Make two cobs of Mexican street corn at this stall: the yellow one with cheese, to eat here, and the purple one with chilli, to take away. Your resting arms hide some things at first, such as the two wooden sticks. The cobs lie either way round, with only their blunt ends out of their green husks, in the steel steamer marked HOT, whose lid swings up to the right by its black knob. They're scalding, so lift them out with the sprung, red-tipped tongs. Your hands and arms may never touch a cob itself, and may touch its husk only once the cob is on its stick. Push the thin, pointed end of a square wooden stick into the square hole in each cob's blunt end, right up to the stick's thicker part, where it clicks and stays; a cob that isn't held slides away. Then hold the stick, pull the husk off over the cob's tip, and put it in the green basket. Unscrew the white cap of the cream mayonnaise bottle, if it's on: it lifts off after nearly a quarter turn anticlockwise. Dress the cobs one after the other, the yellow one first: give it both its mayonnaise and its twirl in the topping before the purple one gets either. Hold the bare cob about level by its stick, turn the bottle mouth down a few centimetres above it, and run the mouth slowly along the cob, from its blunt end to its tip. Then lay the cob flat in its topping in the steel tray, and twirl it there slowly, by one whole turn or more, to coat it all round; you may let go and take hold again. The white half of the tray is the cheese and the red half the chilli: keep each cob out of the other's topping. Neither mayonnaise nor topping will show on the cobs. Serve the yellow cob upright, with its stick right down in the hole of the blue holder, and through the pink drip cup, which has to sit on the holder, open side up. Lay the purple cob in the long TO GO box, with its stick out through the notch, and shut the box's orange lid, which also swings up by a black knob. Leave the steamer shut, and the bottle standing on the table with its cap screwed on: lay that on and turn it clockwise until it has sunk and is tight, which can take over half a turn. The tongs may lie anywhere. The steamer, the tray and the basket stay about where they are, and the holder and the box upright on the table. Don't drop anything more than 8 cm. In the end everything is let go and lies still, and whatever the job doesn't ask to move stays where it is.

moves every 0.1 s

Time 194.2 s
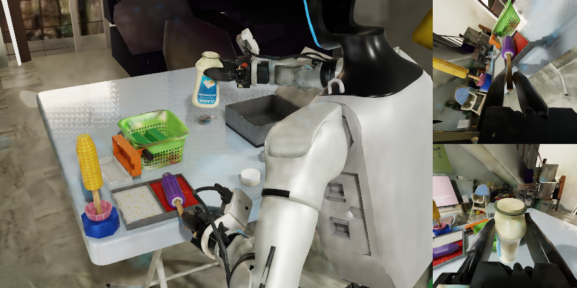C529 R493601507401503513513500599044e575590475 L486640426446524581556582514009e512610348

L504501500493502523491
L505501500493502524492
L505501500493501524491
L505501500493501524492
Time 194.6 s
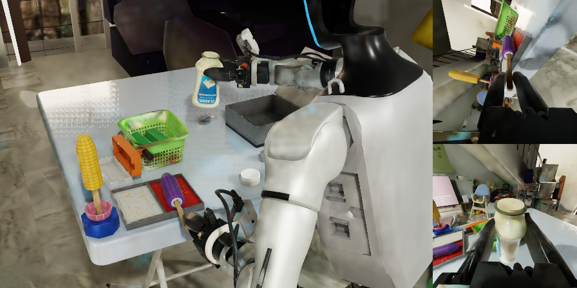C529 R493601507401503513513500599044e575590475 L486640426441514579531595507009e513612351

L505501500493502524491
L505501500493502524491
L505501501493502524491
L506501501493502524492
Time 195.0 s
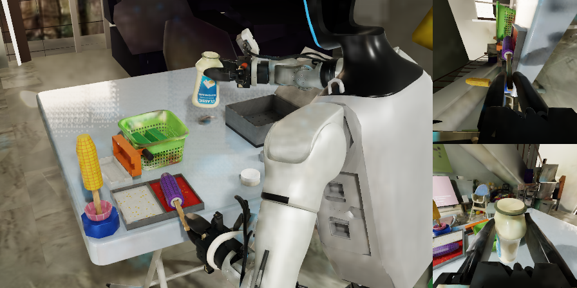C529 R493601507401503513513500599044e575590475 L486641426439505579507600500009e514614353

L506501500493502524491
L506501501493502524491
L506501501493502524491
L506501501493502524491
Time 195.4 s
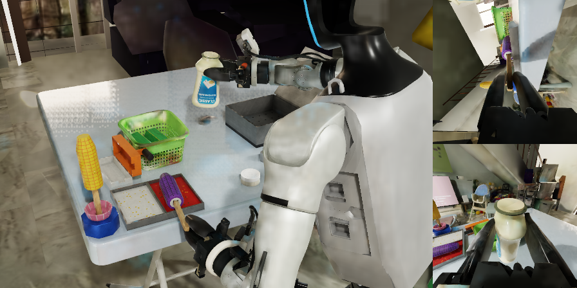C529 R493601507401503513513500599044e575590475 L486641426439494579479597492009e514616356

L506501501495502516491
L506500501497502508491
L506500501499502502491
L506500502
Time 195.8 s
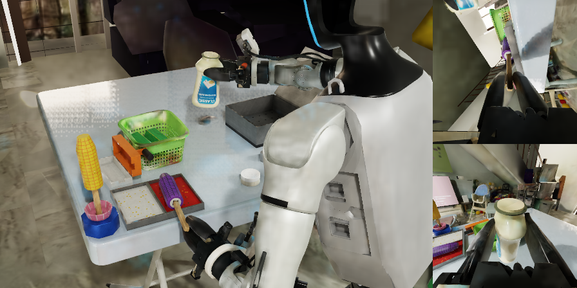C529 R493601507401503513513500599044e575590475 L485641426440489579466593488009e515617358

L506500502
L506500502
L505500501
L503500501
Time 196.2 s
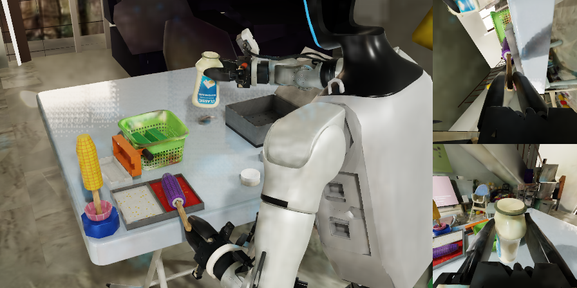C529 R493601507401503513513500599044e575590475 L486641426441489580466593488009e515617358

L502500501
hold
L501500500500501500525
L501500500500501500525
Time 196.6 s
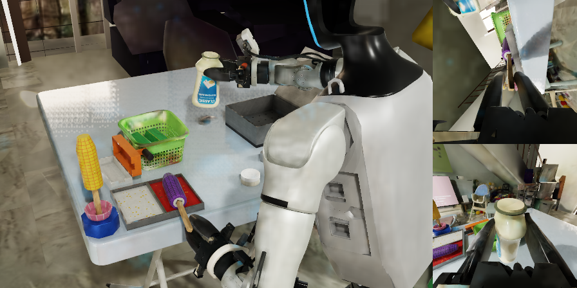C529 R493601507401503513512500599044e575590475 L487641426441489580466593488014e515617358

L500500500497507501531
L499501499494514502515
L499502500491519502519
L501502501491520501513
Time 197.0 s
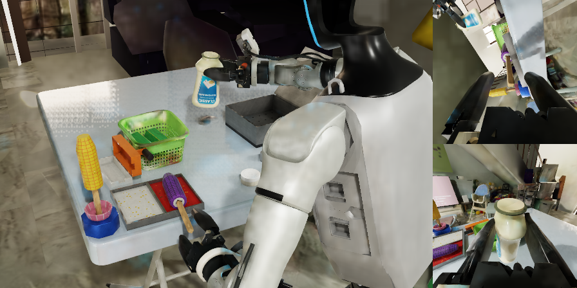C529 R493601507401503513512500599044e575590475 L486642425456494590461591487052e508613355

L501502501491519501519
L500502500491519502513
L500501500499513484507
L500501500507506465500
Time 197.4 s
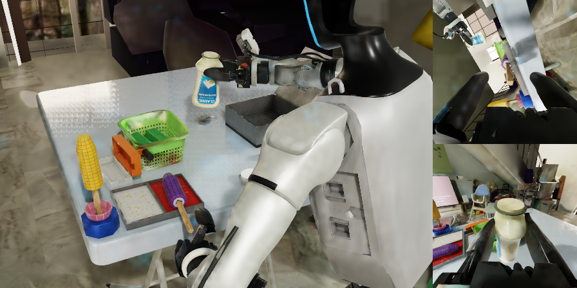C529 R493601507401503513512500599044e575590475 L488642425476502597465593489067e501607353

L497500501512499451500
L494498501514497449500
L493497500514497449500
L492497499514497449500
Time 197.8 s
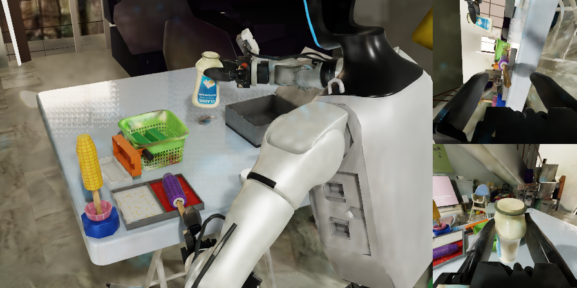C529 R493601507401503513512500599044e575590475 L489643426478503597523597503067e499606353

L492497499514497449500
L491497499514496449500
L492497500514496448500
L493497500514497448500
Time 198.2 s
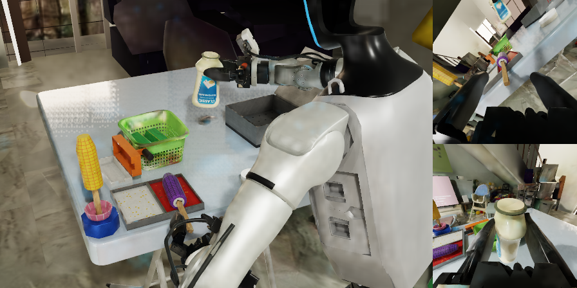C529 R493601507401503513512500599044e575590475 L489643426477503597569571514067e499606355

L492496500514497448500
L491496499514496449500
L490496498514496450500
L490496498514495450500
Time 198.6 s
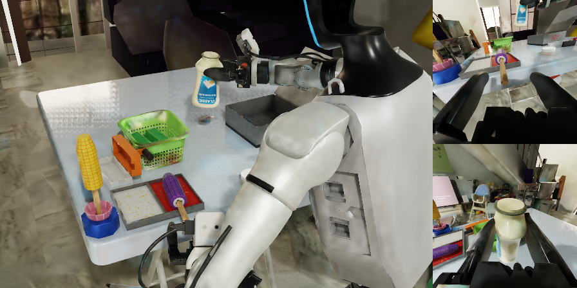C529 R493601507401503513512500599044e575590475 L489642426479503598597515520067e500609357

L489497498514495450500
L490498498514495449500
L490499498513495449500
L491500498513496449500
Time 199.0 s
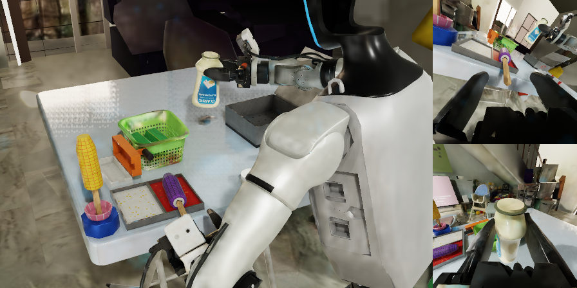C529 R493601507401503513512500599044e575590475 L488642426477502597583448520067e500609356

L492500498513496449500
L492499499514496449500
L493498500509497466500
L493496501505498484500
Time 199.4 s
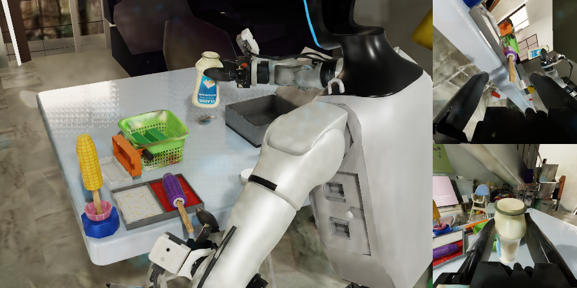C529 R493601507401503513512500599044e575590475 L488643425475504597546413515067e501607353

L493495501502499497500
L494497500
L494498500
L494498500
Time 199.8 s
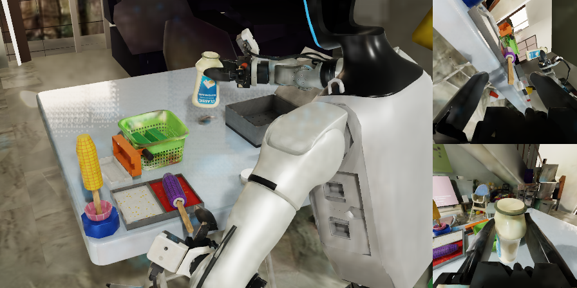C529 R493601507401503513512500599044e575590475 L487642425475503597544411514067e501607353

L495498500
L497499500
hold
hold
hold
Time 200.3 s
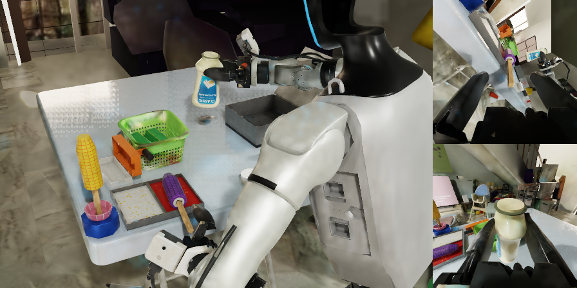C529 R493601507401503513512500599044e575590475 L486642425475502597544411514067e501607353

L501499500497505499489
L502499500494511498489
L503499501492515497482
L506500502491516495488
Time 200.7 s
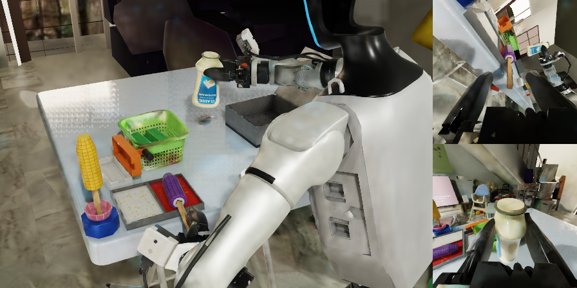C529 R493601507401503513512500599044e575590475 L486641425487509599545412514049e497602352

L505499502491516495482
L504499501491515496487e493487497
L503500501495510497492e498494497
L502499501498505499500
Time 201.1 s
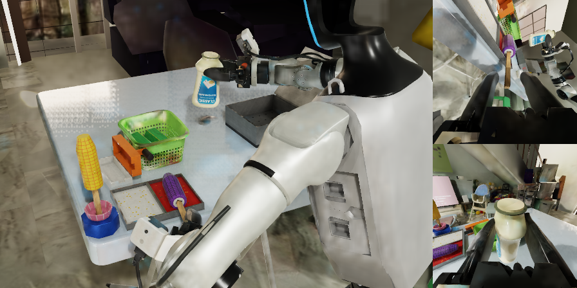C529 R493601507401503513512500599044e575590475 L487641426502518598542411515034e494598351

L500500500499502501466
L500499500500501501466
L500500500500500501479
L500500500500500501491
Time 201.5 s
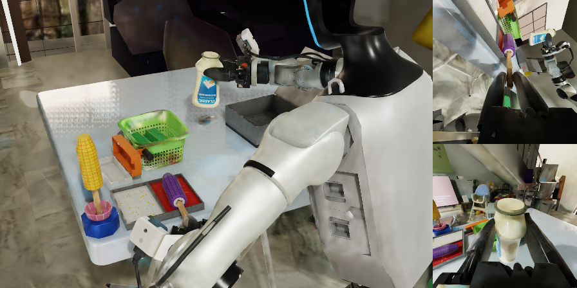C529 R493601507401503512512500599044e575590475 L487641426503518598542411515009e494598351

L500500500500500501491
L500500500500500500491
L500500500497500508491
L500500501495500516491
